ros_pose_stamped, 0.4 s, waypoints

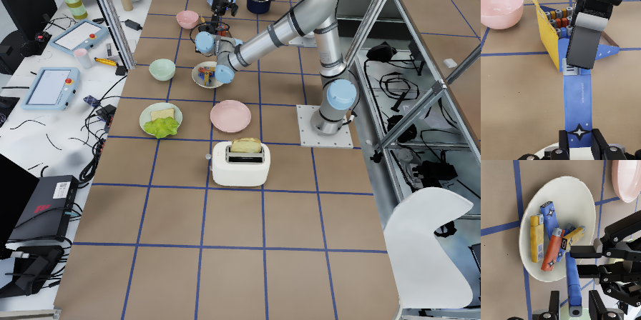R 580 -60 164, 26 69 -68, -1 70 71, 29. L 582 6 116, 0 -71 -71, -100 0 0, 24. Camera 456 1138 999, -4 -49 -87, -100 -1 5
right_pose: {position: {x: 0.5795, y: -0.0597, z: 0.1637}, orientation: {x: 0.046, y: 0.914, z: 0.383, w: 0.123}}
right_gripper: {position: 0.0289}
left_pose: {position: {x: 0.5824, y: 0.0059, z: 0.1159}, orientation: {x: 0.654, y: -0.652, z: 0.272, w: 0.269}}
left_gripper: {position: 0.0244}

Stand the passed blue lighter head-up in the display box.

right_pose: {position: {x: 0.5785, y: -0.0525, z: 0.1550}, orientation: {x: 0.046, y: 0.917, z: 0.377, w: 0.122}}
right_gripper: {position: 0.0165}
left_pose: {position: {x: 0.5824, y: 0.0059, z: 0.1159}, orientation: {x: 0.649, y: -0.657, z: 0.272, w: 0.270}}
left_gripper: {position: 0.0000}
